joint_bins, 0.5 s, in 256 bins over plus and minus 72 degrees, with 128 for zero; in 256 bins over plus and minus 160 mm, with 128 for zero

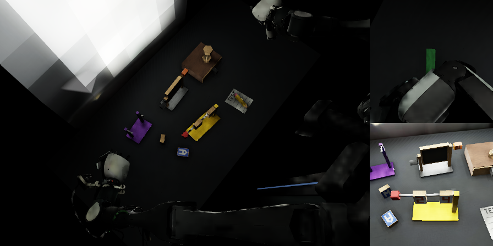R joints 3 -40 46 -61 -66 -13, 412 -369 191, 10 19 -98, 88 -47 0, 53, tips -47 -111 68, -47 -33 74, -30 -74 2, -42 -74 -12, -52 -71 -29. L joints 100 -74 136 23 -82 51, 528 432 58, 38 17 -91, 39 -92 -1, 26, tips 11 -95 77, 11 -43 78, 18 -73 14, 36 -72 6, 55 -70 -2. Camera 239 317 1011, 19 -21 -96, -76 -65 0

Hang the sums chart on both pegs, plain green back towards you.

128 128 128 128 128 128 160 128 128 128 128 128 128 128 128 128 128 128 128 128 128 128 129 150 100 125 132 132 89 128 128 128 128 129 128 128 128 128 128 128 128 128 128 128
